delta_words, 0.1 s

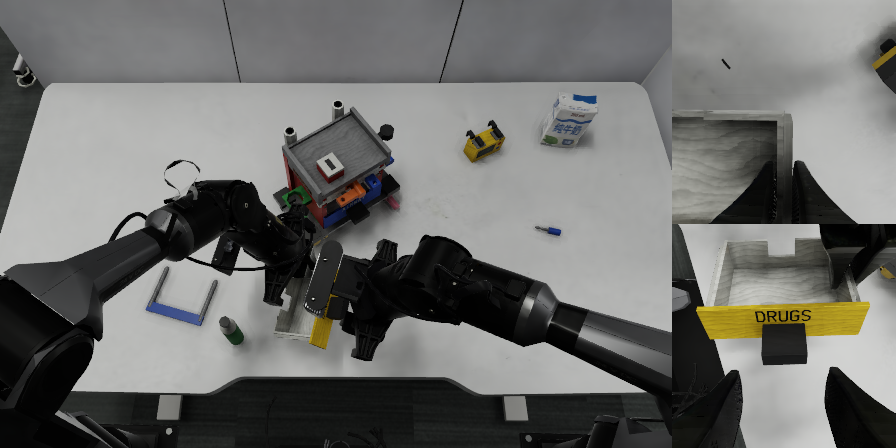R 21 669 200, -32 93 16, 25 -8 97, 44. L -41 736 272, 41 91 -3, 24 -8 97, 7. Camera 840, 0 90 43, 100 0 0

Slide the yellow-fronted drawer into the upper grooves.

R left 7 down 17 away 4 tipaway 0 open 1 L right 0 tipaway 0 close 7
